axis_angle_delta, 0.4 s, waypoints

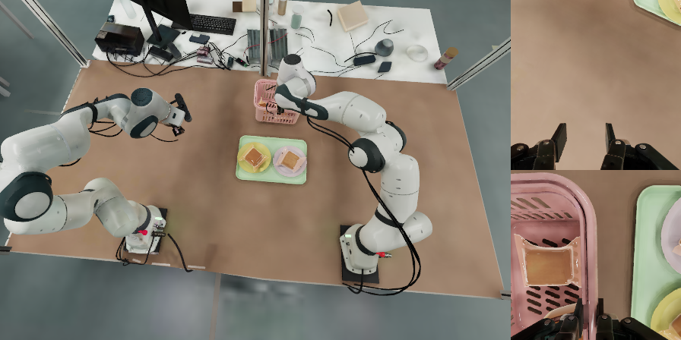R 608 -88 158, -2 4 -100, -100 -3 2, 18. L 423 381 243, 25 -5 -97, -84 -51 -19, 46. Camera -146 -16 1266, 35 2 -94, 8 -100 1

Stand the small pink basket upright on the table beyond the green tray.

right position: 1.5 1.0 -1.0; rotation: -0.80 -0.37 -0.48 3.1; gripper: 0.0
left position: 0.0 0.0 0.0; rotation: -0.63 0.77 -0.02 0.1; gripper: 4.6
